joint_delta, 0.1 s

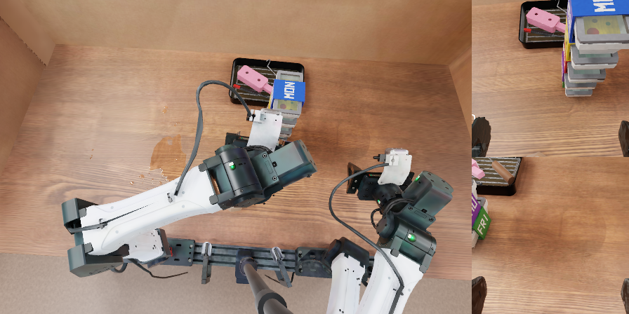R joints -27 34 38 -43 -23 -18, 221 -294 221, 82 0 -58, 1 -100 1, 91. L joints -67 85 91 -67 -42 -49, 237 -7 312, 75 -7 -65, -10 -100 -1, 91. Camera -19 39 858, 37 1 -93, 6 -100 1

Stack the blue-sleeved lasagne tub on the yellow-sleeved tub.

R500500500500500500501 L499506501503498496501
